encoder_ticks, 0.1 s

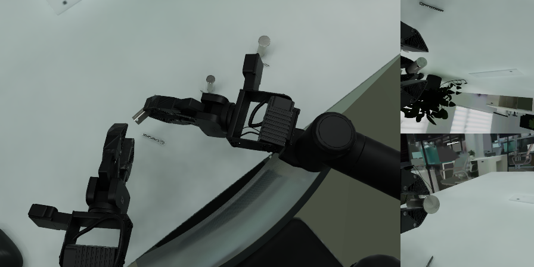R joints 2 -25 20 -108 -117 9 -24, 495 -55 139, 73 57 -37, -35 -15 -92, 19. L joints -2 26 -24 -106 121 14 24, 485 22 148, 68 -65 -34, 36 -12 93, 45. Camera 223 40 1002, 20 -15 -97, -61 -79 0
2076,1758,2279,818,714,2148,1777,19,2030,2344,1771,847,3430,2210,2318,45

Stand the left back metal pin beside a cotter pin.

2055,1721,2304,823,784,2176,1788,0,2022,2397,1767,826,3387,2248,2309,46
